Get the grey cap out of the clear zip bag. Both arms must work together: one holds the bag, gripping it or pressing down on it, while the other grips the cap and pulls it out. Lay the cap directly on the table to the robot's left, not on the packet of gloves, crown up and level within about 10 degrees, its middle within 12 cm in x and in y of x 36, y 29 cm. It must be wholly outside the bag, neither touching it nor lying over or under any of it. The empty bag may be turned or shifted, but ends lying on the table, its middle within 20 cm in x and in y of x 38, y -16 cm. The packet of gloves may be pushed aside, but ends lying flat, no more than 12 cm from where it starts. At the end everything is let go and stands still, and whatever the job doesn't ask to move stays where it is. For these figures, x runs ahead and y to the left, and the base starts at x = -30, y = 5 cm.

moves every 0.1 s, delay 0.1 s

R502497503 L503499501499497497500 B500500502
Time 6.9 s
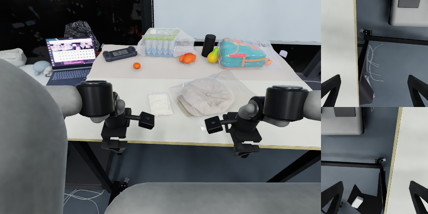C546 R566617324500600499500501600089e621529272 L474614326499600502502502400089e420527271

R506494506 L505497504499494495500
R510489513 L508496505498490492493
R516485518 L510497504497486489494
R522480524e497478496 L512497504496483486490e500498502
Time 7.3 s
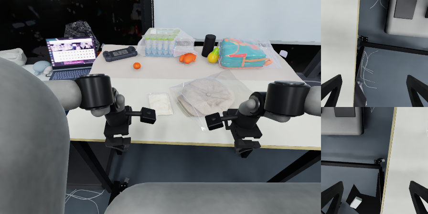C546 R566614327499600499498501600089e621527272 L477613327509600498512497401084e420529272

R524478526500500499500e496478496 L513497503494481484493e500497501
R527479534501496499500 L514494509495480484489
R526483536500493500500 L516491513496479483493
R532486539500492499500 L515497506493478483489
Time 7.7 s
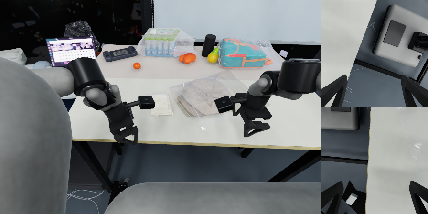C546 R575607338498600498494502600089e620521272 L484611328532595496536484408070e419529272

R532488541501491499500 L514498505493479483493
R530490541501490499500 L515496508495479483489e499498496
R530492540500489499500 L513495510495478483493e499496495
R529494538499489500500 L512494509494478483489
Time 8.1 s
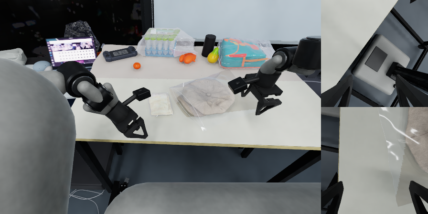C546 R587600356500600501480499598089e619522275 L492610329557582499554462425055e418531271

R529497536499490500500 L513493511495478483493
R528499534499490500500 L512496508494478484489
R526498534498490500500 L512497508494478484493
R522499529498492500500 L512497506493479484489
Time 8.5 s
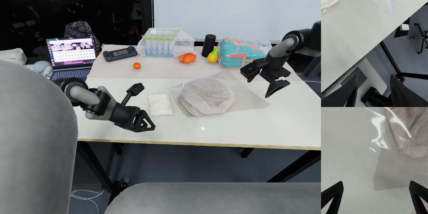C546 R599596372500600502466498594089e617527283 L499606333574566513562442447040e417532269

R516501523499493500500 L513497506493480484493
R511504515499494500500 L512497506495482486491
R509504511498496500500e486502517 L512496503495485487495
R505505504e489497511 L509497502496488490500
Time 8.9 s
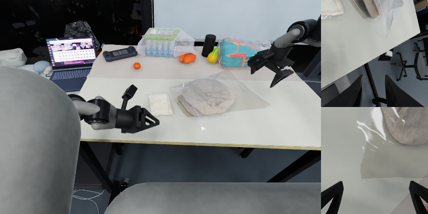C546 R605595382499600502457498590089e612531291 L503605336581551529558425469027e417534267

R502503501 L506498503498491493500
R499494503 L503499501499496497500
R500495502
R503498500
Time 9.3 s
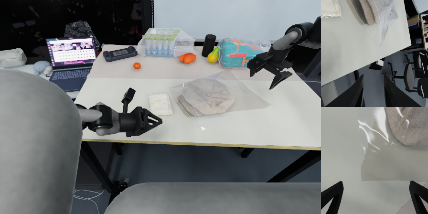C546 R606597382499600499456500590089e610532293 L505605337582545536554419477025e416535266

R503498500
R502498500 L500498500
R502499500
hold
hold
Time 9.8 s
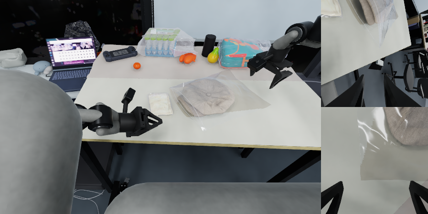C546 R605596382499600500456500590089e610531294 L505605336582545535554419477025e416535266

B505500500
B510500500
B514500500
B518500500
B519500500
B519500500
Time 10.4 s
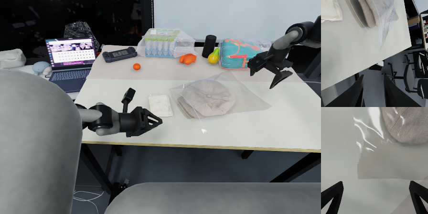C546 R600596383499600500456500590089e604531294 L499604337582545536554419478025e410535267

B519500500
B519500500
B519500500
B519500500
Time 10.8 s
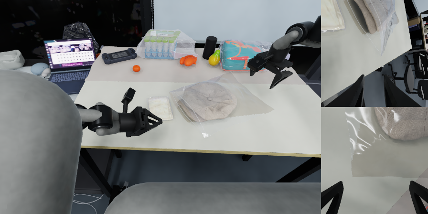C545 R600593381499600500456500590089e604528292 L500601335582545536554419478025e411532265

B519500500
B519500500
B519500500
B519500500
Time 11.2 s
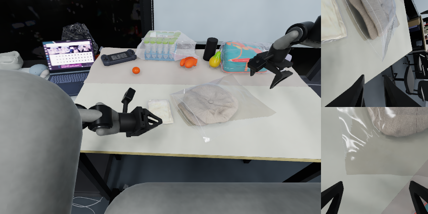C546 R601595378499600500457500590089e604530289 L500603333582545535554419477025e411534264

B519500500
B519500500
B519500500
B519500500
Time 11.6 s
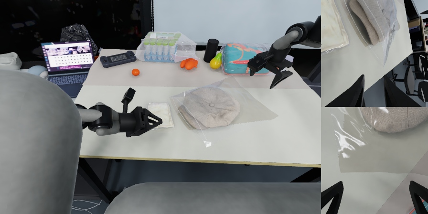C546 R598596378499600500456500590089e602531289 L498605332582545536554419478025e409535261

B519500500
B519500500
B519500500
B519500500
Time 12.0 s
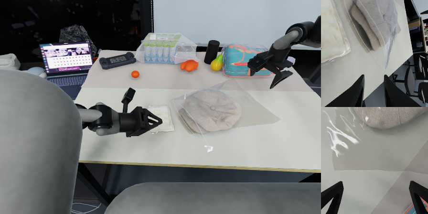C546 R600594380499600500456500590089e605530291 L500603334582545536554419478025e412533263

B519500500
B519500500
B515500500
B510500500
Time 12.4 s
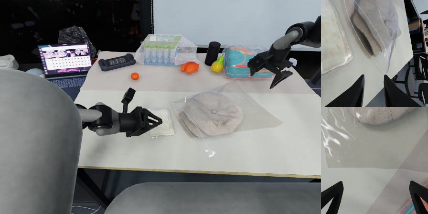C546 R602598375499600500456500590089e605533286 L501607330582545535554419477025e412537259

hold
hold
hold
hold
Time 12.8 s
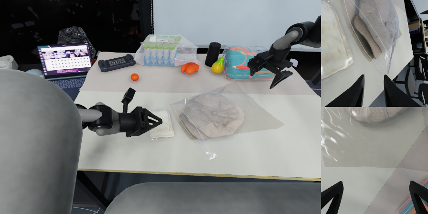C546 R594599377499600500456500590089e598534288 L494607331582545536554419478025e405538260

R500507501 L502502502498499499500
R500513501 L505505503496498498500
R499524502 L509510505493496497500
R495532503 L512514506491495496500
R494545501 L514518508489494495500
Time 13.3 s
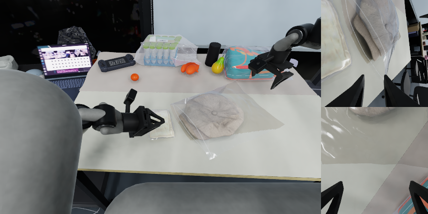C546 R596602378501600502456499590089e597535289 L496608332582545537552416486025e406541262

R496548501 L517519509488494494500
R495540501 L519519510488494493500
R494535500 L520518510488494493500
R494526500 L518516509490495494500
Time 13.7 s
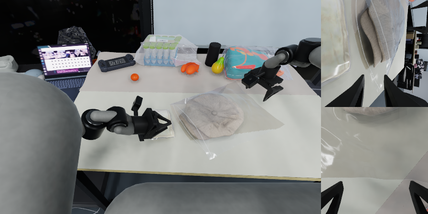C546 R596618378501600500456500590089e595542292 L503615335582544536546411504025e408551267

R494521500 L516514508493496495500
R495516499 L512512508496497497500
R494514499 L510511507497498498500
R495511499 L507507505497498498500
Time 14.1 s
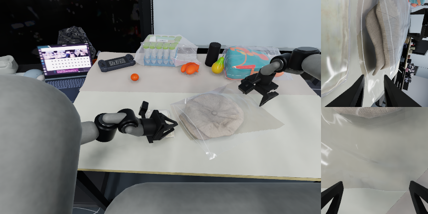C546 R596624378501600501456500590089e593546293 L508620337583542536540409514025e412559270

R496510499 L505505504498498499500
R496506500 L502504503
R496504500 L500504503
R495503500 L499503502
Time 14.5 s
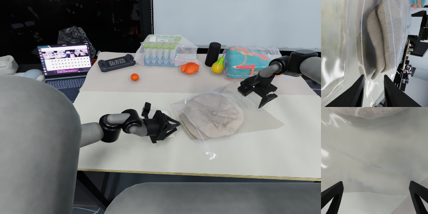C546 R596626378501600500456500590089e593547293 L511621338583542537538409517025e413561271

R495503500 L499503502
R495504500 L499502501
R495503500 L499502501
R496503501 L499502501
R497501501 L499501502
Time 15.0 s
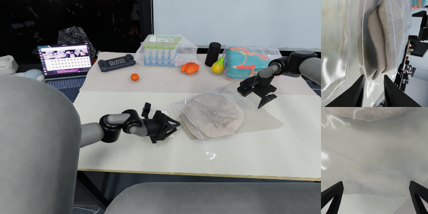C546 R595627378500600500456500590089e593547293 L510622338583542537538409517025e413562271

hold
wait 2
R501502499
R501505499
R501504499
